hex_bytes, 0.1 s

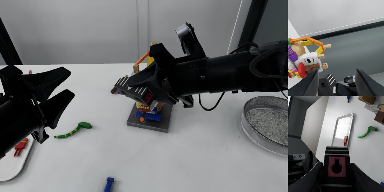R -9 232 304, -88 39 27, 45 87 20, 32. L -144 207 276, 52 -4 85, 15 -98 -14, 48. Camera 470, -1 65 76, 100 1 0

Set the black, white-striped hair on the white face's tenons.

8677F87D37F582D71EFFF7F27C984E80B7BF8CD845
